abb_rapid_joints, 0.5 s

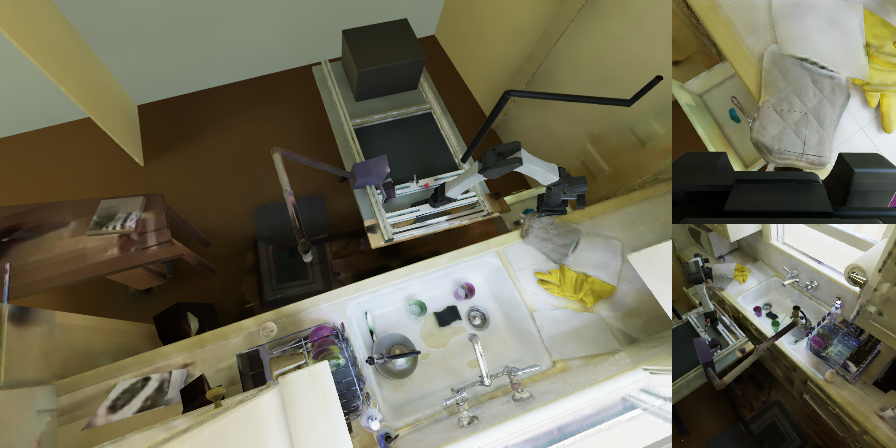R joints 64 108 84 -40 7 7, 199 369 102, 31 35 -89, 81 -58 6, 43. Camera 452 -618 1313, -36 12 -93, 31 95 0
MoveAbsJ [63.8,107.7,84.3,-39.8,7.2,6.7], vmax, fine, tool0;
g_MoveTo 42.9;

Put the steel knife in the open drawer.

MoveAbsJ [39.6,90.7,61.7,-33.1,4.6,5.5], vmax, fine, tool0;
g_MoveTo 47.4;
